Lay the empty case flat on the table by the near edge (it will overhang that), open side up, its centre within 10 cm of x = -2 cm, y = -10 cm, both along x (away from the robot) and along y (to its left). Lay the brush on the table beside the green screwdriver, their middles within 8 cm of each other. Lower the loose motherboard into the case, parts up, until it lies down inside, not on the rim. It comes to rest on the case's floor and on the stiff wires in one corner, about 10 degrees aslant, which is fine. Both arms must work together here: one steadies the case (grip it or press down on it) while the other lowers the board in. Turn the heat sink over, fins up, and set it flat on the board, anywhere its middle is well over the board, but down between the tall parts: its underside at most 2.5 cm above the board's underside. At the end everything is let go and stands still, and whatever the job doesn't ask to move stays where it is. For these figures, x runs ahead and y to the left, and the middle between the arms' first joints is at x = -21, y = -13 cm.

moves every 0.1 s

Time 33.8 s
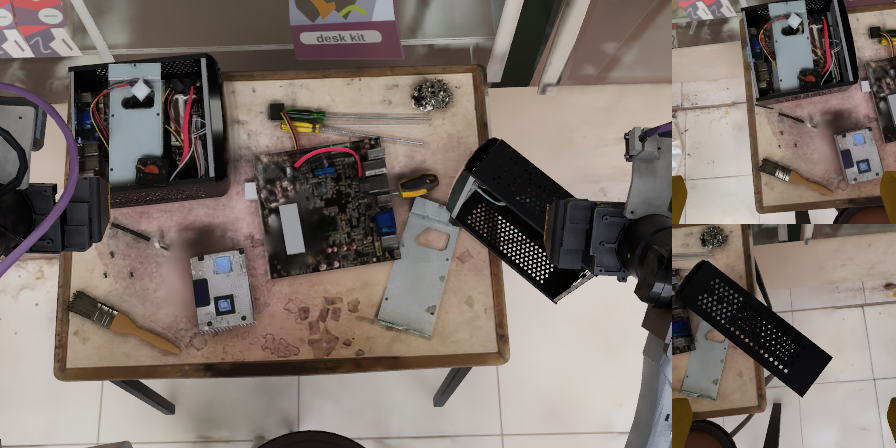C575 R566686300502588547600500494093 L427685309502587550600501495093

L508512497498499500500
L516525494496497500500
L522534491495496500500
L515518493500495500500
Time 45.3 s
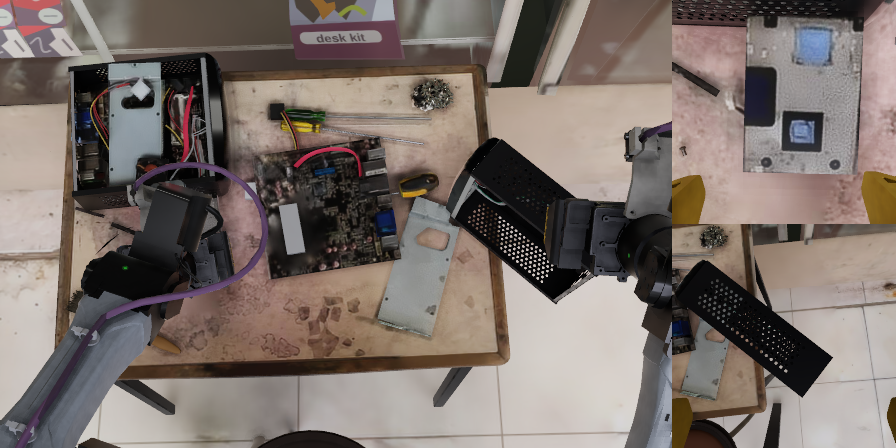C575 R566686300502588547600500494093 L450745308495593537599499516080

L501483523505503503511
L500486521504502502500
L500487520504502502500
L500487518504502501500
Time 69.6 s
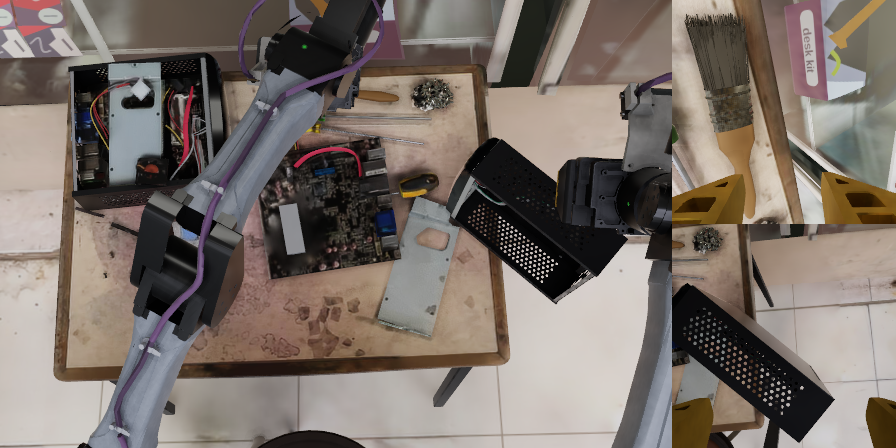C575 R568692312500591542600502496070 L499745370507589545512455588034

R500499530504496499495 L498477495499500504500
R499502531503495499491 L496477486500502505500
R499501531503495499491 L492481475500503506500
R500499532503495499495 L492475472501503506500
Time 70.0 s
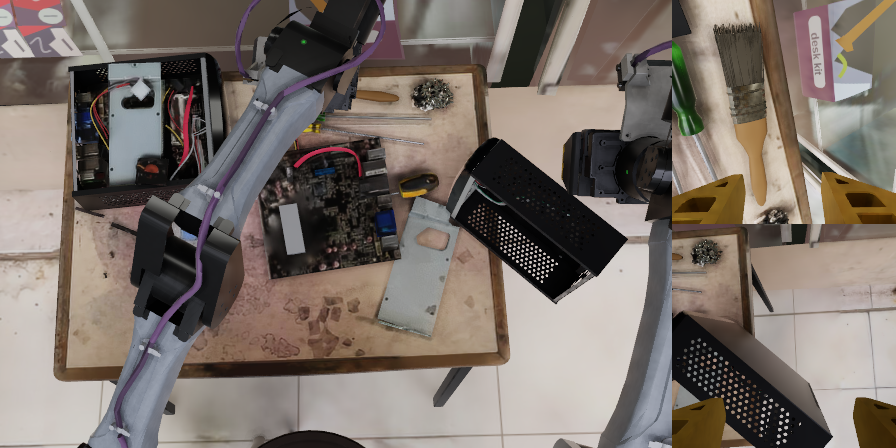C575 R569694320499591542600502498059 L497743366504592540514460591034

R500502536502495499490 L495455471509505502505
R500504539502494500491 L496444471516507500505
R498502530502495500495 L498452481516506499500
R497500518502496500500 L503454486521507497500
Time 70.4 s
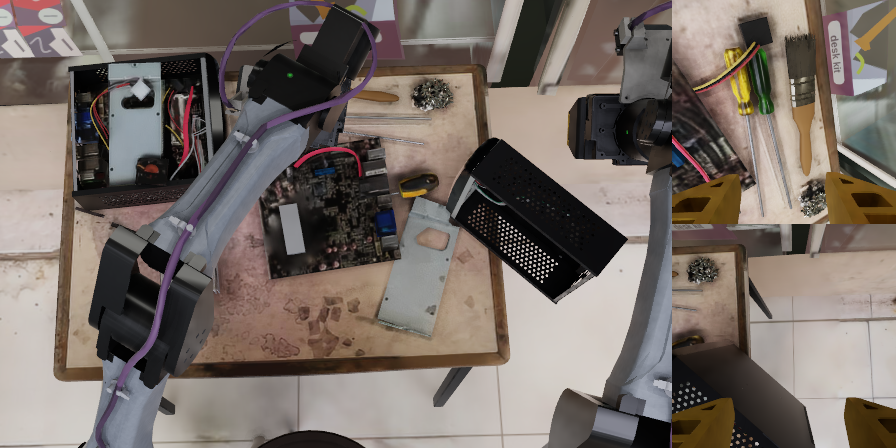C575 R570696329498591541600502500050 L494735353504591542518458589038

R496497508502496500500 L505460486523508497500
R496494506503497500500 L503471486519507499500
R496495506503497500500 L508463487523508496507
R496497505502497500500 L511457487528508493507
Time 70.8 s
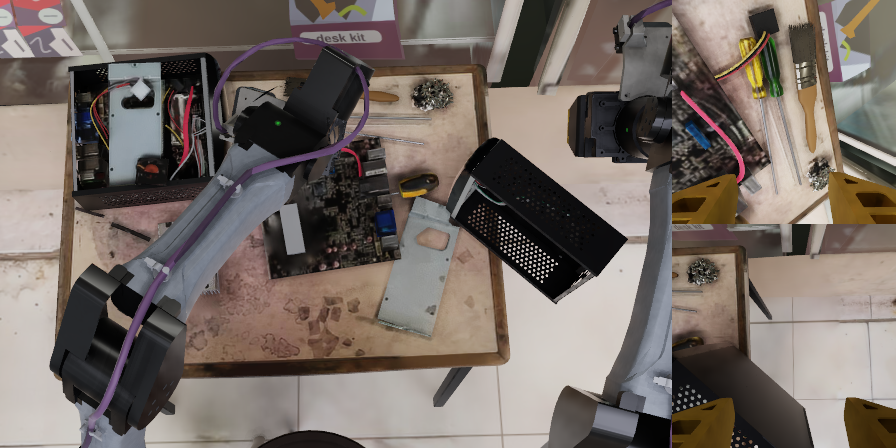C575 R570696330499591542600501501050 L494733344508586550523449583043

R495497505502497500500 L507463487525507494500
R495497505502497500500 L513458486528508492500
R496497505502497500500 L517455486531509490500
R496497505502497500500 L519459477533511489507
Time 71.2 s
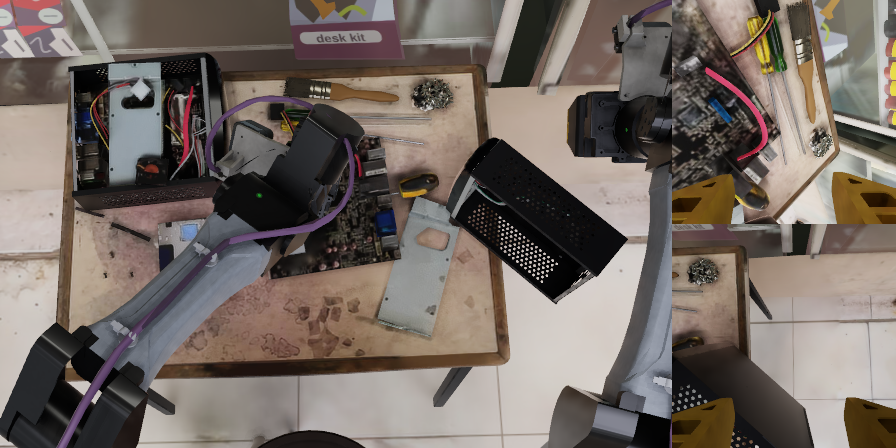C575 R570696330499591542600501501050 L495730334517577562526436572046

R496497505502497500500 L523456476534511488507
R496497505502497500500 L528454479535511486507
R496497505502497500500 L531454480535511484500
R496497505502498500500 L533456480534511483506
